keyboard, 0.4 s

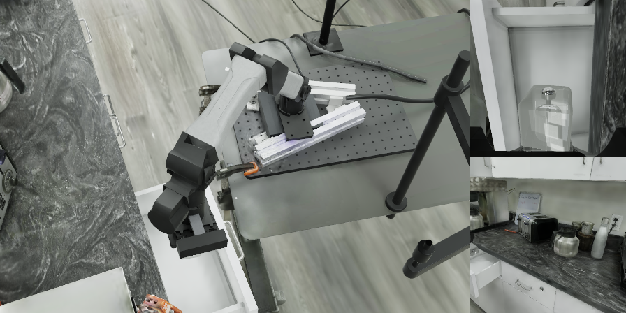R -107 1107 554, -6 99 -13, -95 -10 -30, 44. Camera 1334, 0 84 54, 100 0 0

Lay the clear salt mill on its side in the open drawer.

> a2 f22 s1 i2 q1 l1 x11
